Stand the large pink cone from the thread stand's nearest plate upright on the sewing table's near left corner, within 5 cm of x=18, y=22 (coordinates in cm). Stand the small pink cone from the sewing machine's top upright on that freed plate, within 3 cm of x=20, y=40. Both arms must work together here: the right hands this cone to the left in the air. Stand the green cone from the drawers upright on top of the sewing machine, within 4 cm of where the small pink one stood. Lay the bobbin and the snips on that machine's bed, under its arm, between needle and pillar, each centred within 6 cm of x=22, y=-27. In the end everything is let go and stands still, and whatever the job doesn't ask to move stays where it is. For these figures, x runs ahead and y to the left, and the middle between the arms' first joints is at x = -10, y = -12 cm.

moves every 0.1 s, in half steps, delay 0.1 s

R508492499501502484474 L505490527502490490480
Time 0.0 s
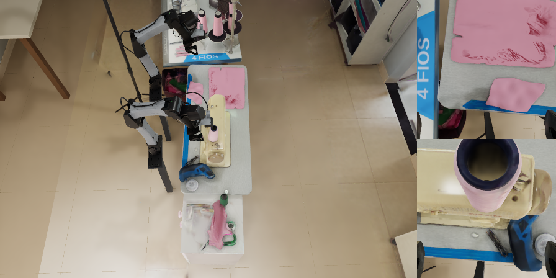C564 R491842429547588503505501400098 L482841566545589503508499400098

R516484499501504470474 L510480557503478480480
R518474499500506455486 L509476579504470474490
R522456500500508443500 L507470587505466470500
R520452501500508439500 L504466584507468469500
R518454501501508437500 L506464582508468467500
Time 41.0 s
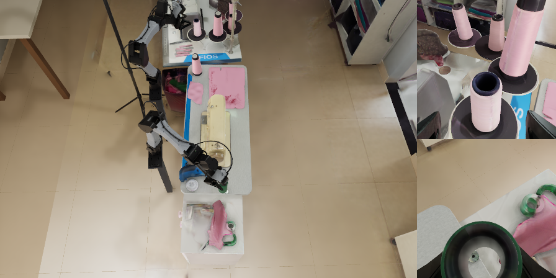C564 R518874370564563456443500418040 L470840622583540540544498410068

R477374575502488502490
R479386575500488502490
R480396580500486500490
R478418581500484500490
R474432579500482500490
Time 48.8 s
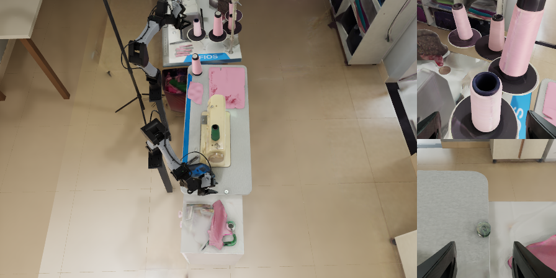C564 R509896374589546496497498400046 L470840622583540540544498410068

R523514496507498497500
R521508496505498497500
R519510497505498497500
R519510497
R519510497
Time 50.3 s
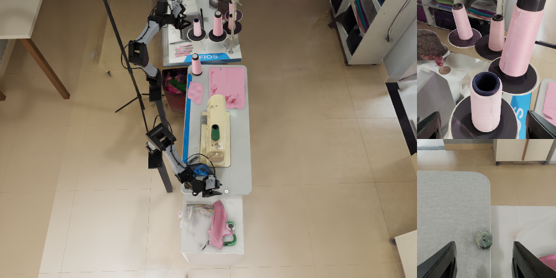C564 R515901373590544498499499400046 L470840622583540540544498410068

R504510499506502503500
R502508500506500503500
R500506502
hold
hold
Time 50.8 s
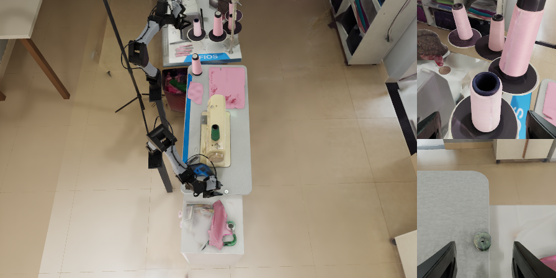C564 R516902373589545499498500400046 L470840622583540540544498410068

hold
hold
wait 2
R516510499499500496500
R533518498497502493500
R539526499497502493500
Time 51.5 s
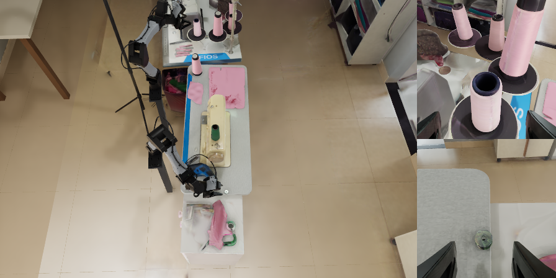C564 R516904373589546500498502400046 L470840622583540540544498410068

R539522499495502493500
R526502490493502493500
R522498488491502492500
R519500487493502495500
R516502491493502495500
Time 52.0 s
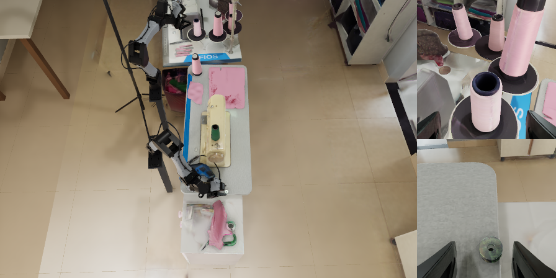C564 R521910375589545501499504400046 L470840622583540540544498410068

R513506494494502497500
R511504494494502497500
R509500493494502497500
R510502492495502495500
R510502492495502495500
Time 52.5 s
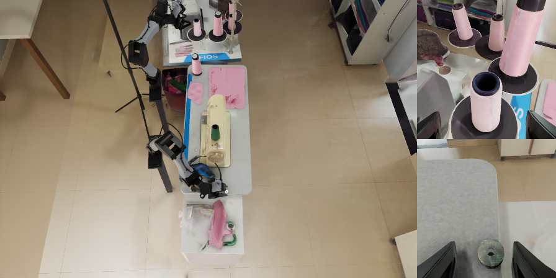C564 R523913375589546501499504400046 L470840622583540540544498410068

R509506493494502497500
R509506495494502497500
R507504497
R505504497
R503504496
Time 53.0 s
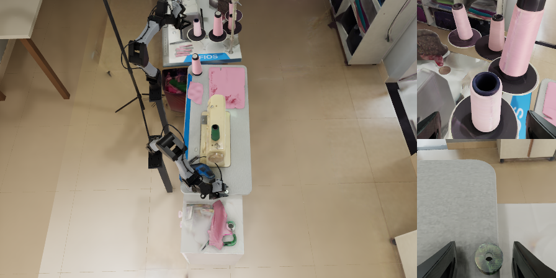C564 R524914374590544501499503400046 L470840622583540540544498410068

R501506496
R501506496
R501506496
R498506498
R498506500
